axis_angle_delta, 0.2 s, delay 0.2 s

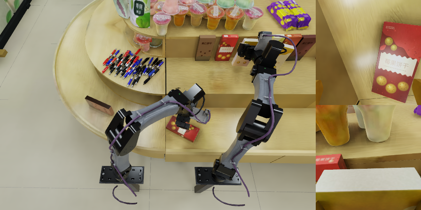R 546 -388 307, 97 2 -22, 0 -100 -9, 75. L 255 -96 131, 21 -30 -93, -89 33 -31, 92. Camera -162 34 944, 51 3 -86, 1 -100 -2

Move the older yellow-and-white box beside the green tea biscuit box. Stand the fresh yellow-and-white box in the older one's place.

right position: 2.5 -1.6 0.8; rotation: -0.84 -0.53 -0.13 5.5; gripper: 5.1
left position: -0.4 2.6 -6.4; rotation: 0.97 0.08 -0.22 21.4; gripper: 9.3
